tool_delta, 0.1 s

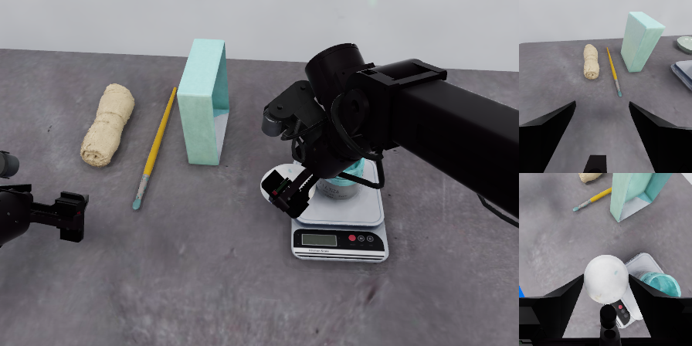R 46 481 401, -38 88 28, 61 1 79, 77. L -283 485 380, 18 58 80, 98 0 -22, 87. Camera 613, 0 75 66, 100 0 0

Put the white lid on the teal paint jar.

R472542469493503513473 L500500500500500500501
